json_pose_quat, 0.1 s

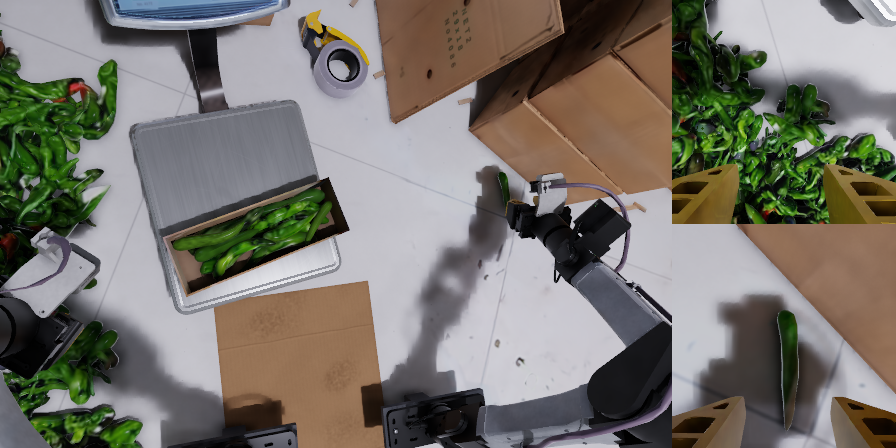R 404 -449 101, 62 -17 -76, 6 -96 26, 41. L 279 398 269, 0 1 -100, -62 -78 0, 44. Camera 314 177 851, 9 -26 -96, -9 -96 25
{"right": {"position": [0.404, -0.449, 0.101], "rotation": [0.117, 0.936, 0.071, 0.324], "gripper": 0.041}, "left": {"position": [0.279, 0.398, 0.269], "rotation": [0.002, -0.944, 0.329, 0.002], "gripper": 0.044}}

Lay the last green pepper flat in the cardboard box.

{"right": {"position": [0.407, -0.459, 0.084], "rotation": [0.093, 0.938, 0.034, 0.334], "gripper": 0.042}, "left": {"rotation": [0.003, -0.944, 0.329, 0.001]}}
